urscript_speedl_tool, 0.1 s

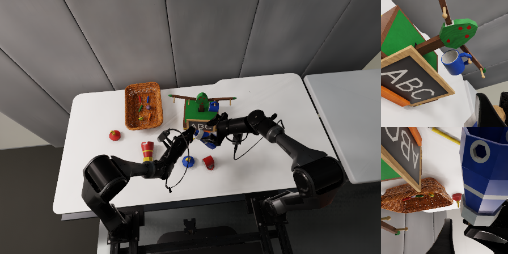R 59 768 382, -71 69 16, -28 -7 -96, 70. L -9 785 400, 48 19 85, 44 -90 -5, 14. Camera 982, -1 88 47, 100 1 0

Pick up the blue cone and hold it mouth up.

speedl(in_tool([0.000, 0.000, 0.000, 0.00, 0.00, 0.00]), a=5) # right
rq_move(78) # right
speedl(in_tool([0.000, 0.000, 0.000, 0.00, 0.00, 0.00]), a=5) # left
rq_move(255) # left
